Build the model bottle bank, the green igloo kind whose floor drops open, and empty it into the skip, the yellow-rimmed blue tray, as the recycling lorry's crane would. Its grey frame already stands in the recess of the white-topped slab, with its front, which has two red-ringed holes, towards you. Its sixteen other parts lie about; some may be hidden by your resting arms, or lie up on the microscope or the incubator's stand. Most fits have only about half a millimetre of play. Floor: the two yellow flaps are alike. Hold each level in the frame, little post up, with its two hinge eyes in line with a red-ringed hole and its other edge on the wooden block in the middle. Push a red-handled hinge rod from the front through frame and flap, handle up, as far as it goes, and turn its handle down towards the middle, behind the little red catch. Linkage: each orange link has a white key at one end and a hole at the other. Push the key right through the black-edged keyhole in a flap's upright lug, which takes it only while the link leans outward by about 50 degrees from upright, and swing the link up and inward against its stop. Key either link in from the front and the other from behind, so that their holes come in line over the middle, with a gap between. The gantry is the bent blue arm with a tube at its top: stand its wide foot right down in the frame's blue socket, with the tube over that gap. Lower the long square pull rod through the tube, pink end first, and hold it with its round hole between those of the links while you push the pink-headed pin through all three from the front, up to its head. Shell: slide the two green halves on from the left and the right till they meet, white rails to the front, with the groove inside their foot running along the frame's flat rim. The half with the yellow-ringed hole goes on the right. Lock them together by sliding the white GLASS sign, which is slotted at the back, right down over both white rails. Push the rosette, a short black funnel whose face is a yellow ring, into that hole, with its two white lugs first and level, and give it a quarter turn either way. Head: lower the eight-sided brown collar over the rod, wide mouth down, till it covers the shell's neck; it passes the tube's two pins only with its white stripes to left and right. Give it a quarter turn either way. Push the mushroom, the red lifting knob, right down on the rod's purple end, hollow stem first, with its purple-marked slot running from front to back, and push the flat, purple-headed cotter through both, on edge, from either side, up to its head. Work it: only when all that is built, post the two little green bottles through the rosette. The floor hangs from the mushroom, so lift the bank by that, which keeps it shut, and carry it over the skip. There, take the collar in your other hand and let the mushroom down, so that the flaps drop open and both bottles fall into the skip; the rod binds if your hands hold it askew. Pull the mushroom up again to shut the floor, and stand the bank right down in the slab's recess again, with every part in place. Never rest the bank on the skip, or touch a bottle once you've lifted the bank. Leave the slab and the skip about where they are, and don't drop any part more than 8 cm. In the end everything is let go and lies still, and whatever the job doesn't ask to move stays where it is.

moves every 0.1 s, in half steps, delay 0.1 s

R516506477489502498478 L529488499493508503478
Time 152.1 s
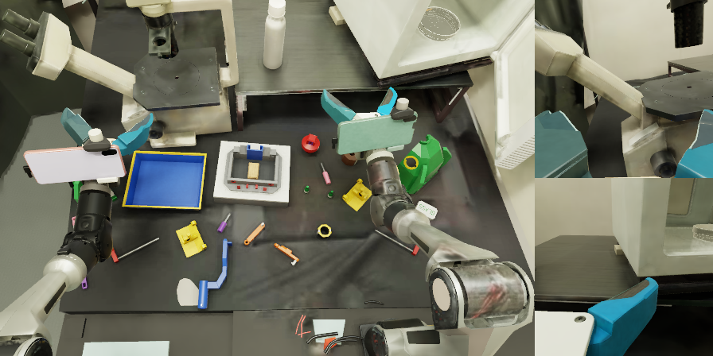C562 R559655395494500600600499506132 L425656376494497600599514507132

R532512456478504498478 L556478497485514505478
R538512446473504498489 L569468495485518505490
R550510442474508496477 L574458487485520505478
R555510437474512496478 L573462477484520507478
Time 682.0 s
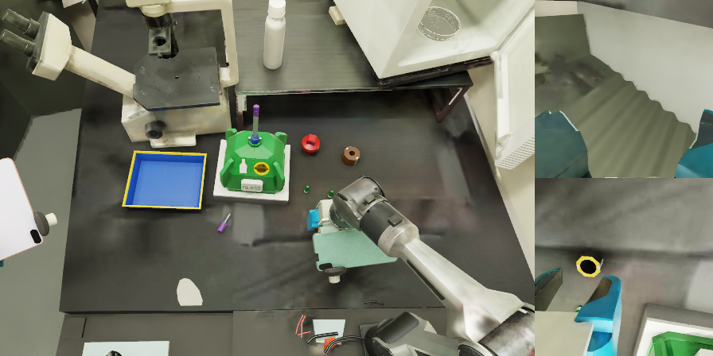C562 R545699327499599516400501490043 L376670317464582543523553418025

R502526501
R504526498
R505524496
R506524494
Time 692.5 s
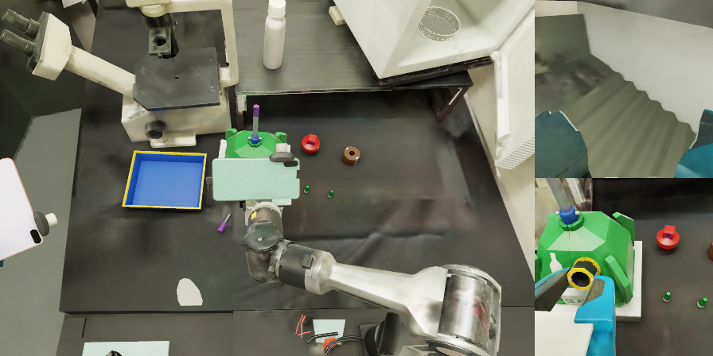C562 R506676349503560580600501495026 L376670317464582543523553418025

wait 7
R500500500
R501498503
R501500506503500499500
R502502508
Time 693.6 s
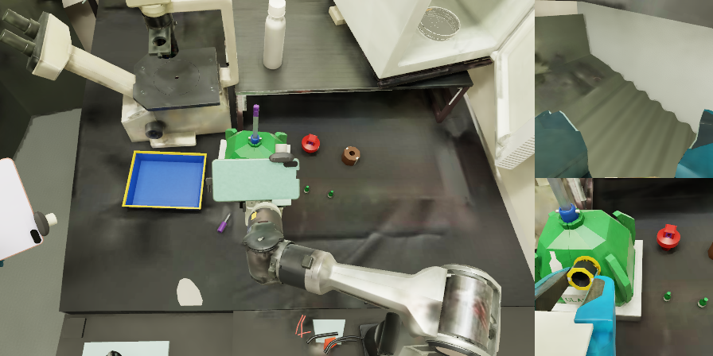C562 R506677349503560580600500496026 L376670317464582543523553418025

R501504510
R501504510
R500502507
R501500506
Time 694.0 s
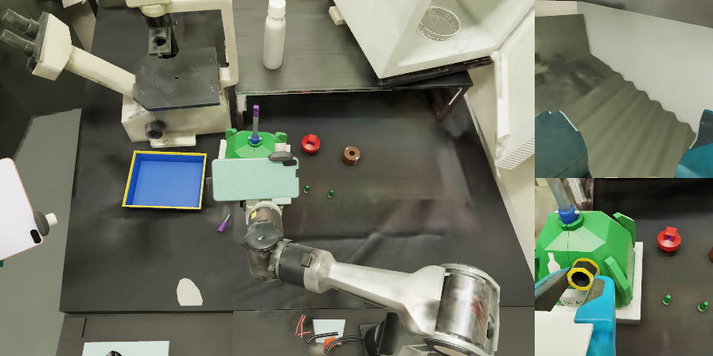C562 R506677350503560580600499497026 L376670317464582543523553418025

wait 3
R500500504
R500502507
R501502506
hold
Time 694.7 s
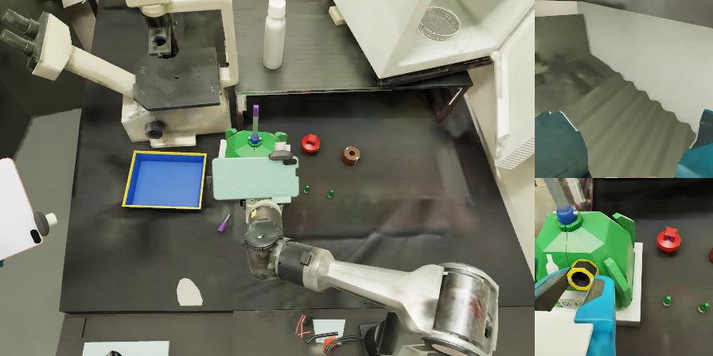C562 R506678351503560580600500496026 L376670317464582543523553418025

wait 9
R500500504
R501502506
R501502506
R501502506
hold
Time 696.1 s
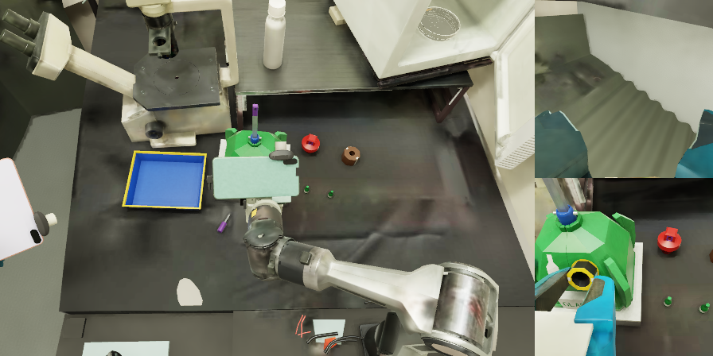C562 R506678351503560580600500496026 L376670317464582543523553418025

hold
R501502503500502504500
R501502503501506510500
R502502501501510517500
R502502501500512523500
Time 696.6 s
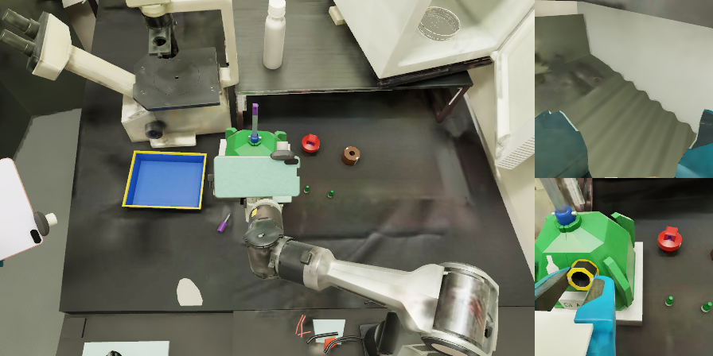C562 R506678352503559580600503494026 L376670317464582543523553418025

R500500500500516531500
R498500499500518538500
R498500499501520540500
R498500499502522543500
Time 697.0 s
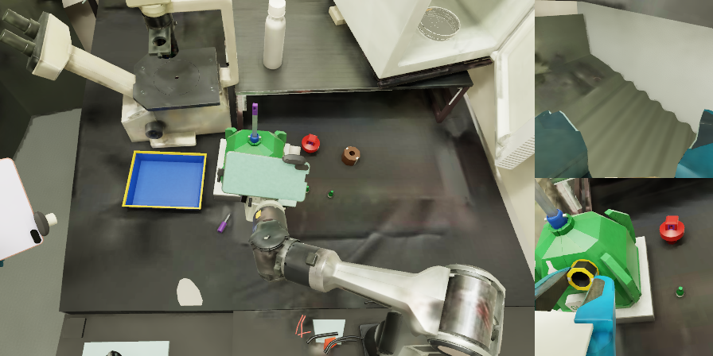C562 R506678352499559581597520486026 L376670317464582543523553418025

R498500499502522543500
R497500498502522543500
R497500498502522543500
R498498496502522543500
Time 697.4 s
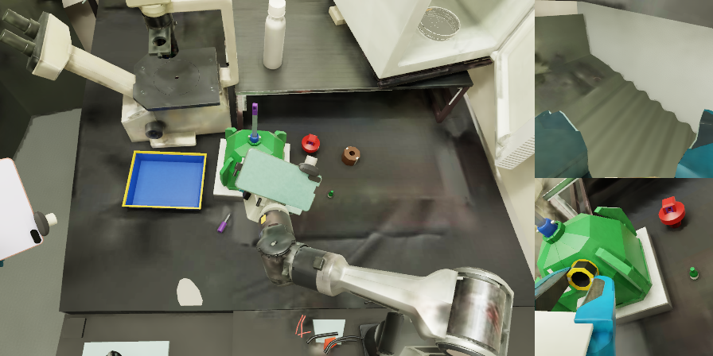C562 R505678352496557582587542475026 L376670317464582543523553418025

R498498496502522543500
R498498496502520543500
R498498496502520543500
R498498496502522543500
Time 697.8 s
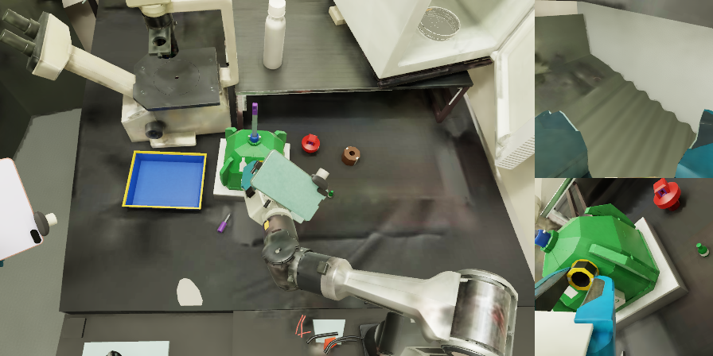C562 R505677352492555583571562466026 L376670317464582543523553418025

R498498496502522543500
R499498497502522543500
R500498496502522543500
R500496496502522543500
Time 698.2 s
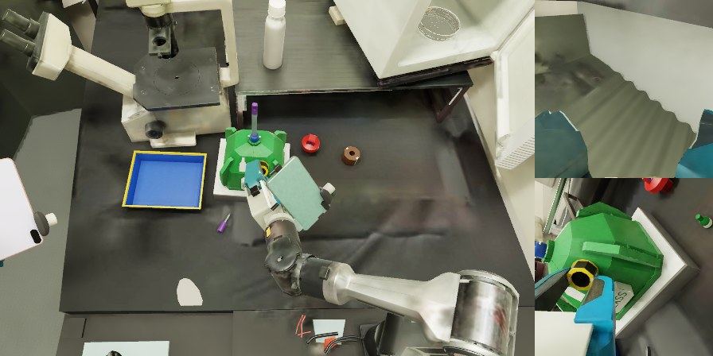C562 R505677352489552585550577460026 L376670317464582543523553418025

R500496496503522542500
R500496496503522542500
R500496496503522542500
R500496496503522542500
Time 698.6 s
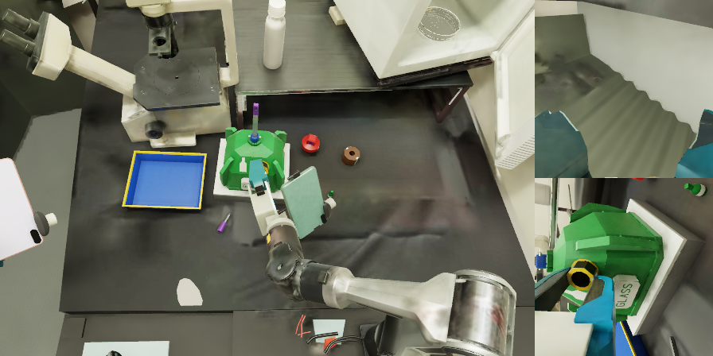C562 R505677352488548587525586456026 L376670317464582543523553418025

R502496497503522542500
R502496497503524542500
R502496497502516527500
R502498497502510513500
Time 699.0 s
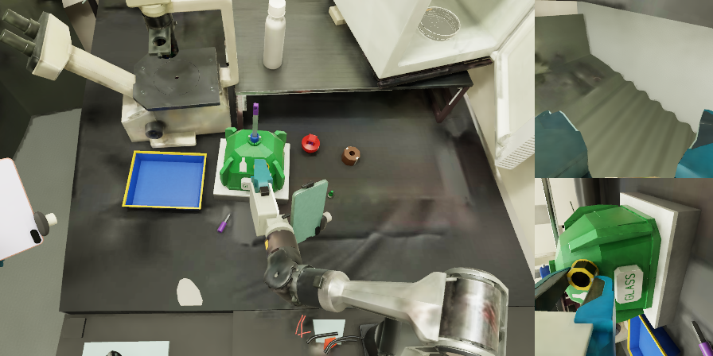C562 R505677353487545588499589455026 L376670317464582543523553418025

R501498494
R501498494
R500498496
R500498496
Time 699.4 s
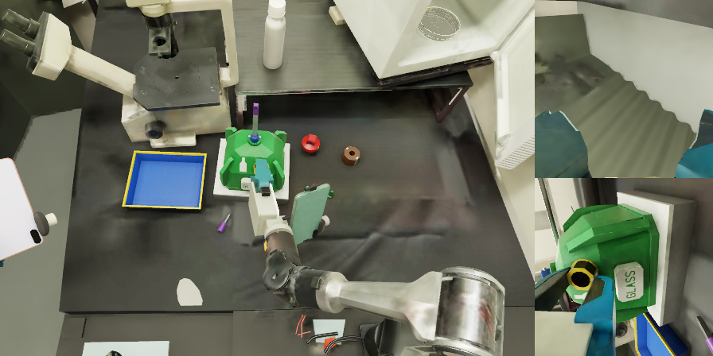C562 R505677353488544589495589455026 L376670317464582543523553418025

R502498497
R500498496
R500498496
R500498496
R502498497
R502498497
R500498496
R500498496
R501498494
R501500491
R502500492
R504500490
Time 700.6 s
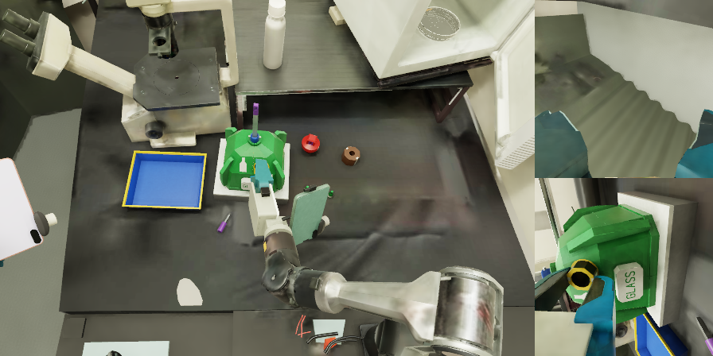C562 R505677353488544589495589455026 L376670317464582543523553418025

R504500490
R502500492
R502500492500502500514
R504500493500502500513
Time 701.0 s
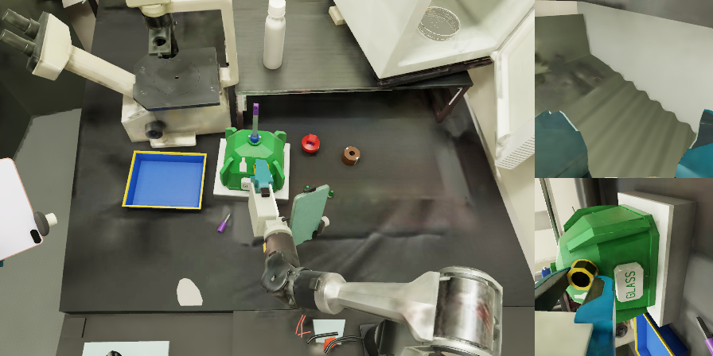C562 R505677352488544589495589456029 L376670317464582543523553418025

R504500493500502500508
R506498494
R504498493
R504498493
R506498494
R506498494
R506498494
R506498494
R506498494
R506496494
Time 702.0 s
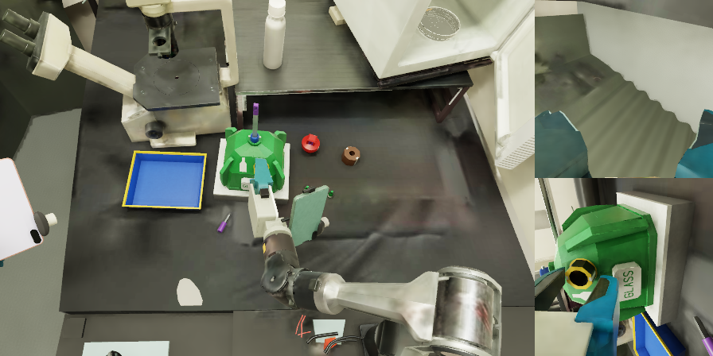C562 R504677352488544589496589455038 L376670317464582543523553418025

R505496496
R504496498
R504496498
R504496498
R504496498
R504496498
R504496498
R504496498
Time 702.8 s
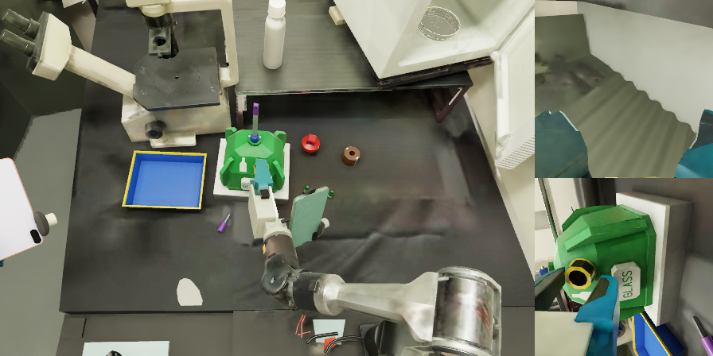C562 R505677352489544589496589455038 L376670317464582543523553418025

R503496499
R502494492
R503492488
R503488483
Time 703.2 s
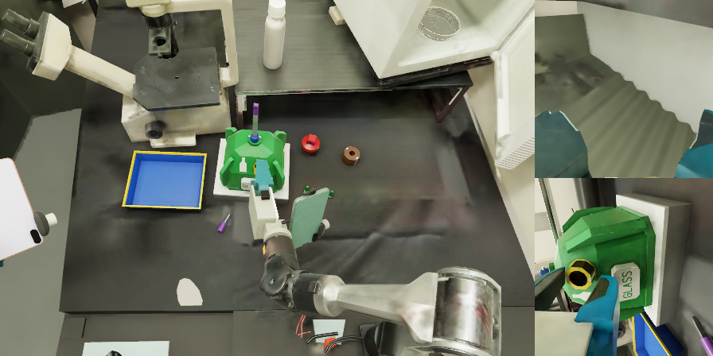C562 R505677351489544589495589455038 L376670317464582543523553418025

R503486483
R503484483
R505484484
R506484483
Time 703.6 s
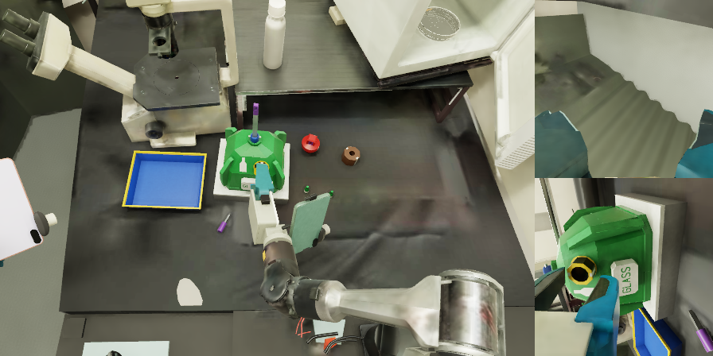C562 R505676348489544589495589455038 L376670317464582543523553418025

R504486486
R504488490
R502490497
R503492499
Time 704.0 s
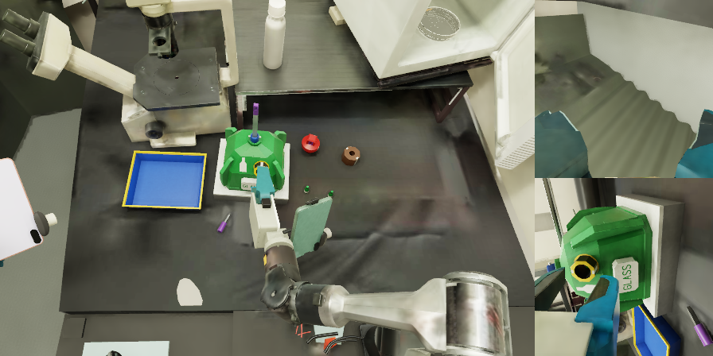C562 R506675346490544589494589455038 L376670317464582543523553418025

R501492498
R501492498
R500492500
R500492500
R502492501
R500492500
R500492500
R500492500
R500492500
R500492500
R519486484492496514500
R538484469482494526500
R550486460476494535506
R553494460474494538506
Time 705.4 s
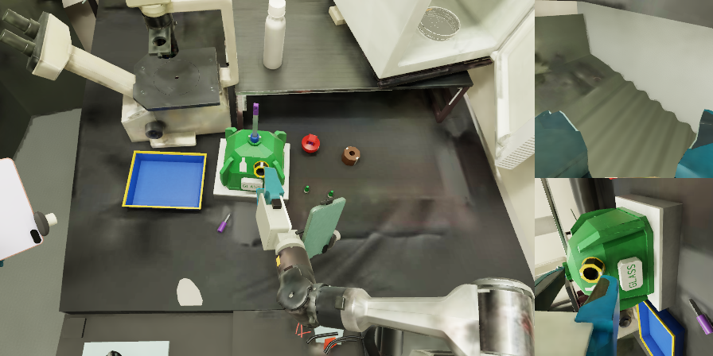C562 R510672343484547587487586451040 L376670317464582543523553418025

R554496462476496539505
R553494464478496543500
R552490469481498542500
R550486472483500543500
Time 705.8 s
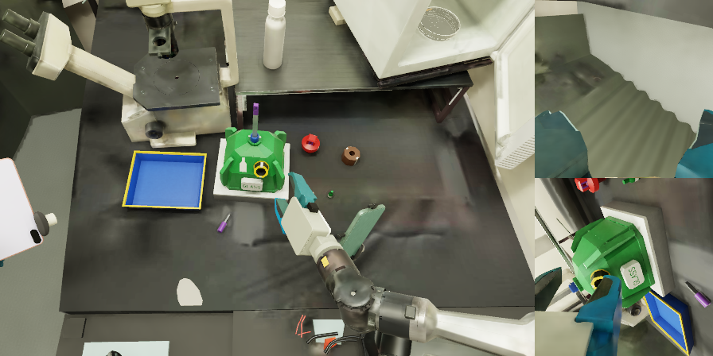C562 R521670338473552581468574441045 L376670317464582543523553418025

R546482479487504544506
R540478485489508545506
R528474496490510543500
R519468507492512544500
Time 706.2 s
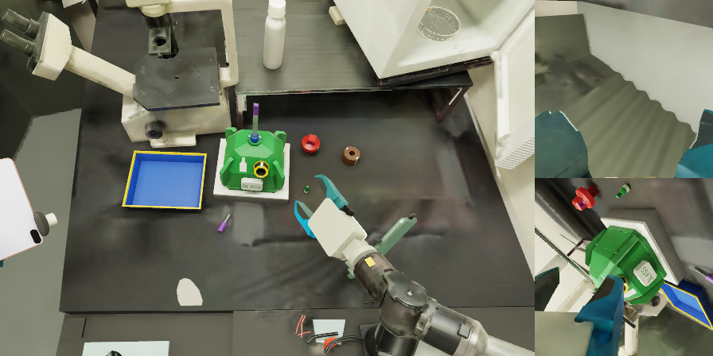C562 R532668336466552579447559439051 L376670317464582543523553418025

R503466525493514542500
R493462542493516542500
R487460563494518544500
R486462580494518544500
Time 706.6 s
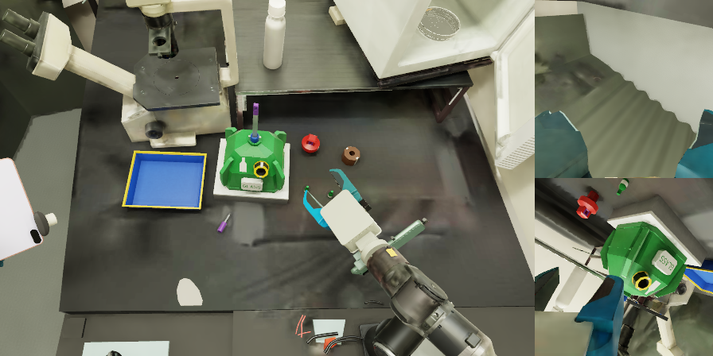C562 R536665340465549580429541444051 L376670317464582543523553418025

R484466561500510531500
R493472564500512526500
R503478575500516526500
R506478574501518524500
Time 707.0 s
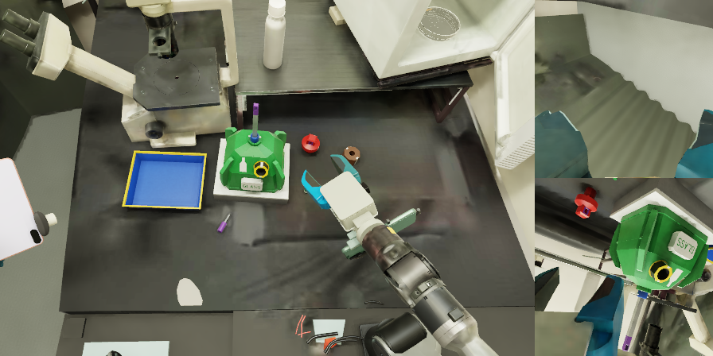C562 R536665349466548581418526450051 L376670317464582543523553418025

R514484577503520523500
R522496579501522522500
R523494577501522522500
R528502573500524519500
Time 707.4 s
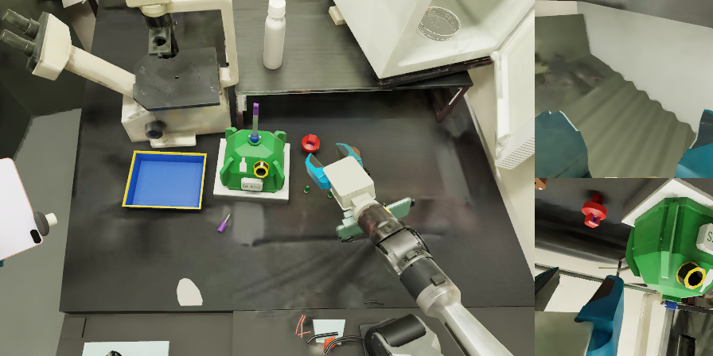C562 R540669360471550582410515459051 L376670317464582543523553418025

R535508573498522518500
R525500555502514513500
R509488536505508510500
R498476522509502508500
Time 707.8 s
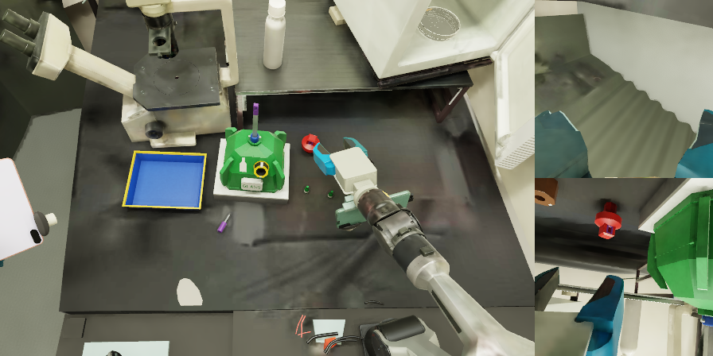C562 R546674368477553582405508468051 L376670317464582543523553418025

R496474518510500506500
R494474517509500505500
R495478516507500504500
R496480514507500504500
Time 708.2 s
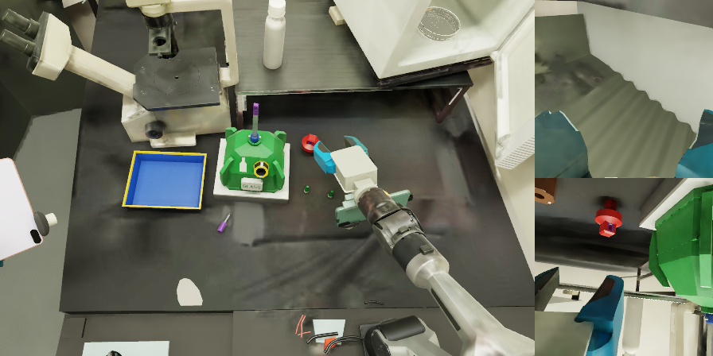C562 R546673368477552582405507469051 L376670317464582543523553418025

R496480514507500504500
R496480514507500504500
R496480514507500504500
R496480514507500504500
R496480514507500504500
R496480514507500504500
R496480514507500504500
R496480514507500504500
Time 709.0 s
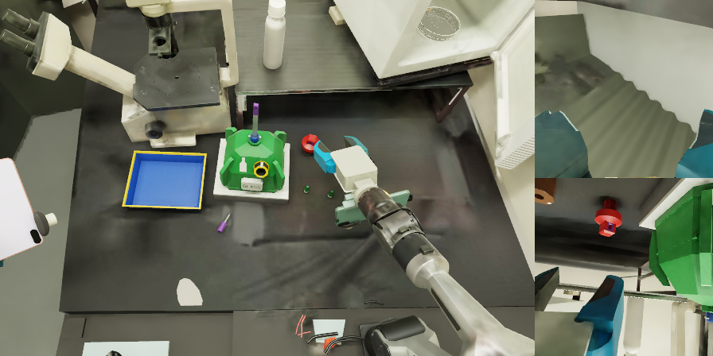C562 R546673369477552582405506469051 L376670317464582543523553418025

R496480514508500502500
R511494532505510503500
R528508550502514508500
R521502546506518506500
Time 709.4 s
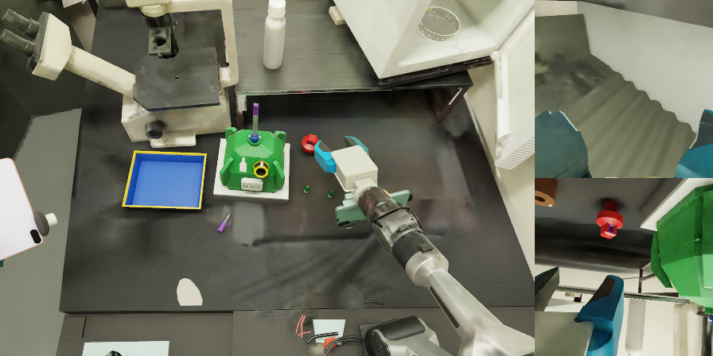C562 R547675370478553582404505471051 L376670317464582543523553418025

R522498549509518508500
R517490541509518501500
R530498551506524501500
R545516549501528498500
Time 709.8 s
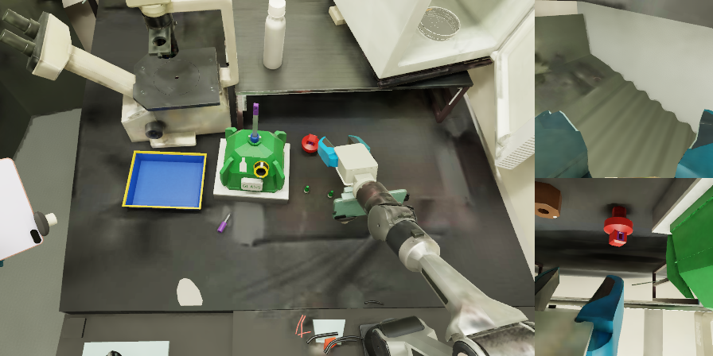C562 R550679375482554583402500479051 L376670317464582543523553418025

R561534547497532498500
R563542539495530497500
R550530529498522496500
R545522523498520496500
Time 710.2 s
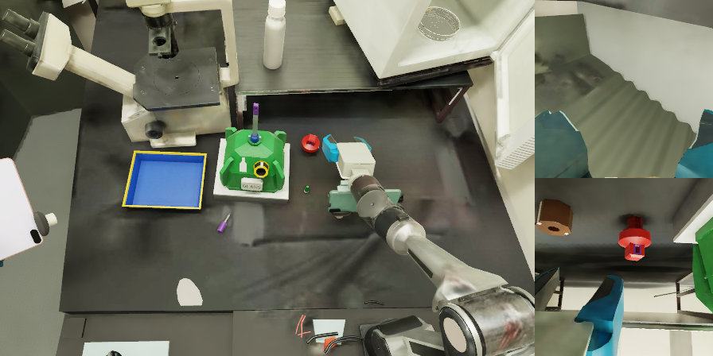C562 R556687379493558581400498493051 L376670317464582543523553418025

R544518520499518494500
R544518520499518494500
R540514515500514496500
R536510515501512494500
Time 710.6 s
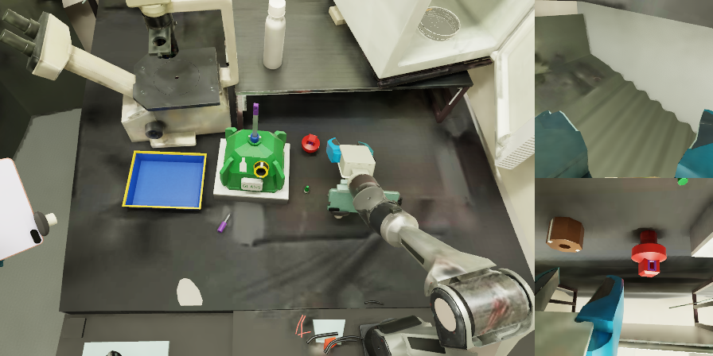C562 R560693380499561579400499500051 L376670317464582543523553418025

R534504514501512494500
R533504515501512494500
R531502514502512497500
R529502513502510497500
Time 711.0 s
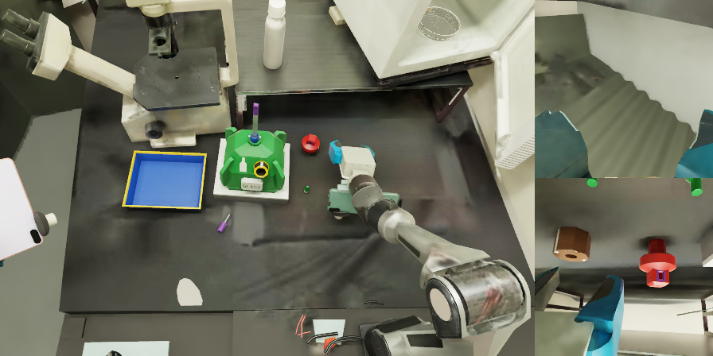C562 R562696380502563578400499504051 L376670317464582543523553418025

R529502513503510495500
R528496515503508495500
R526492516505508496500
R522488514505506496500
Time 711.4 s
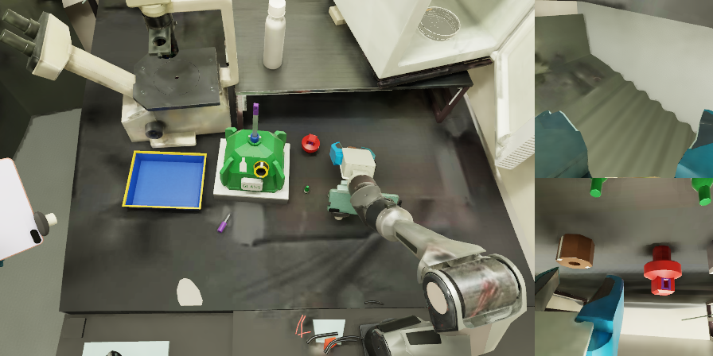C562 R563698380504564577400500505051 L376670317464582543523553418025

R520488513505506496500
R520488513505506496500
R520486513505506496500
R520488513505506496500
R520488513505506496500
R520486513505506496500
R520488513505506496500
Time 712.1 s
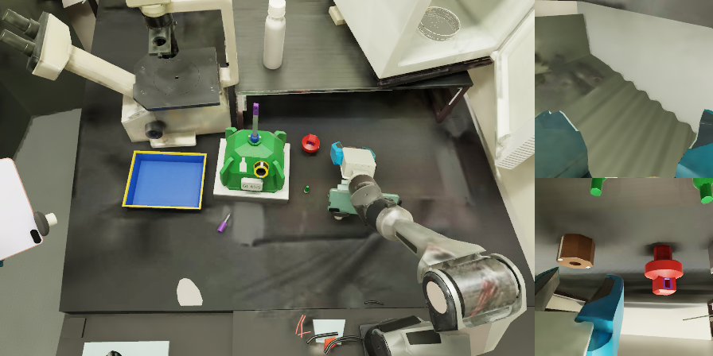C562 R563698380504564577400499506051 L376670317464582543523553418025

R520488513505506496500
R519486514506504494500
R519486514506504494500
R520488513505506496500
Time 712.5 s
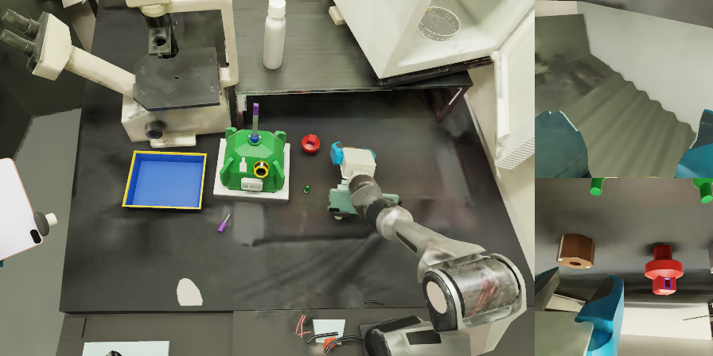C562 R563698381504564577400500506051 L376670317464582543523553418025

R520488513505506496500
R520488513505506496500
R520488513505506496500
R520488513505506496500
R520488513505506496500
R520488513505506496500
R520488513505506496500
R517490510505506496500
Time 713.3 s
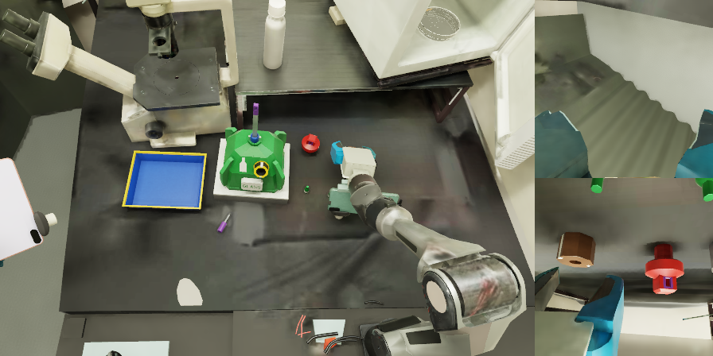C562 R564697381505563577400500506051 L376670317464582543523553418025

R513494506
R506498501
R502500501
hold
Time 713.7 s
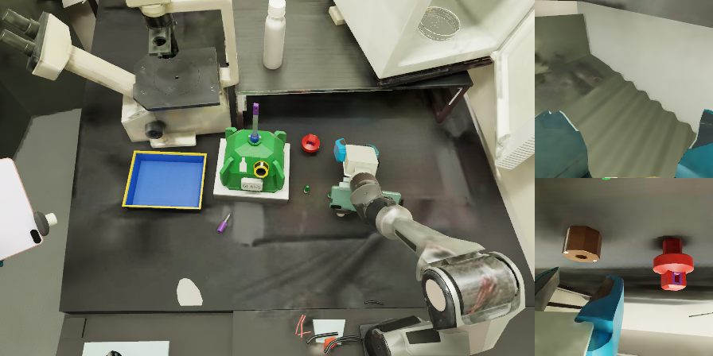C562 R566696382508562578400502508051 L376670317464582543523553418025

hold
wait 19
R503512499
R503522499
R506530499
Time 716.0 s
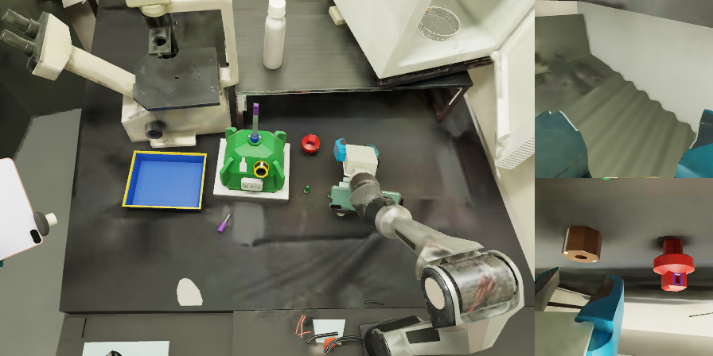C562 R566697383508562578400502508051 L376670317464582543523553418025

R508530495
R510526495
R511522497
R512520500
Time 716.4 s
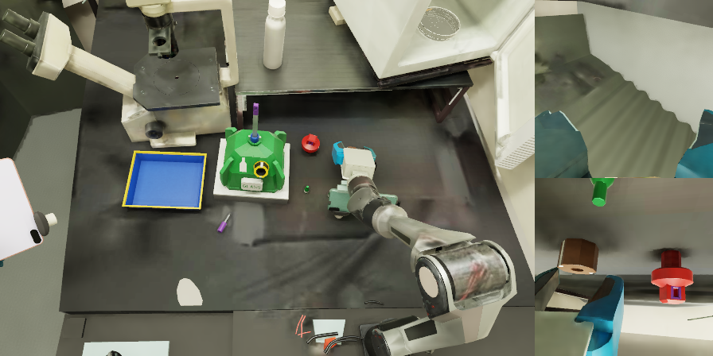C562 R566701383507562578400501508051 L376670317464582543523553418025

R511520502
R512516500
R510514499
R510508499
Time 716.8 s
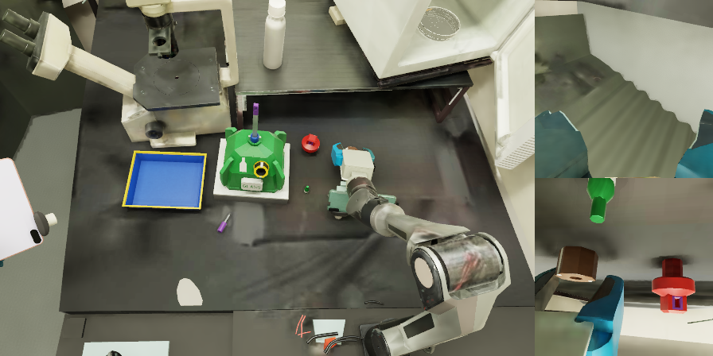C562 R566703383507562578400502507051 L376670317464582543523553418025

R511506497
R509504496
R509504496
R509504496
R509504496
R509504496
R509504496
R509504496
R509504496
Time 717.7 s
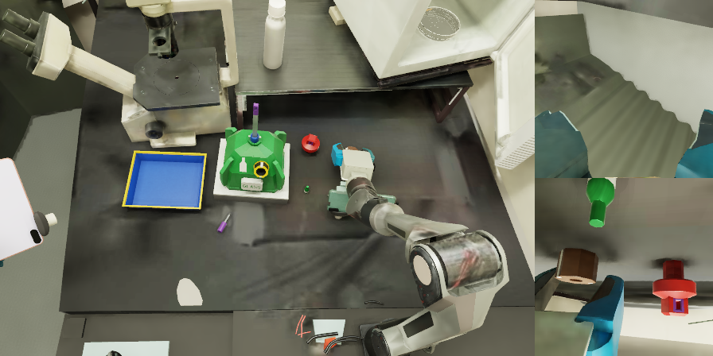C562 R566704384507562578400502508051 L376670317464582543523553418025

R507502497
R504502498
R502502497
R502502497
R502502497
R502502497
R504502498
R504502498
R502502497
R502502497
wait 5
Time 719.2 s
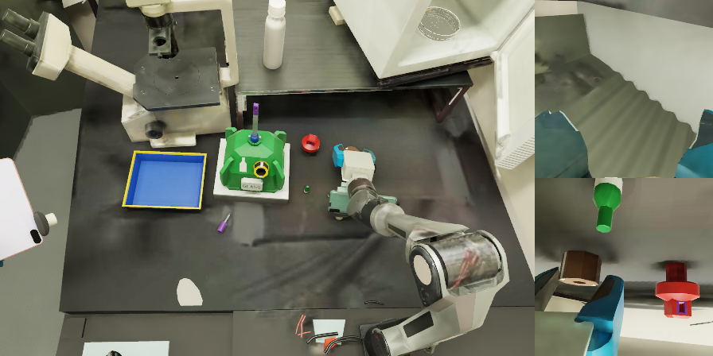C562 R567705383508562578400502508051 L376670317464582543523553418025

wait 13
R502498501500500500494
R502498501500500500494
R500500500500500500488
R500500500500500500488
R500498500500500500488
